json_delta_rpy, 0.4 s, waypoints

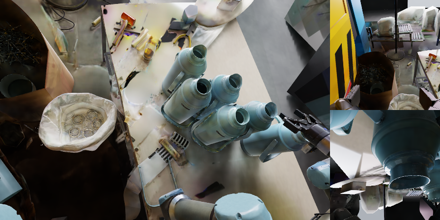R 487 -752 974, 82 13 -56, -15 99 0, 87. L 265 240 1274, 81 20 -55, 17 -98 -10, 87. Camera 296 1 1579, 30 -29 -91, -8 -96 27

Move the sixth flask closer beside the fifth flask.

{"right": {"position": {"x": -94.5, "y": -127.9, "z": 12.6}, "rotation": {"roll": -2.9, "pitch": 17.8, "yaw": 0.9}}}
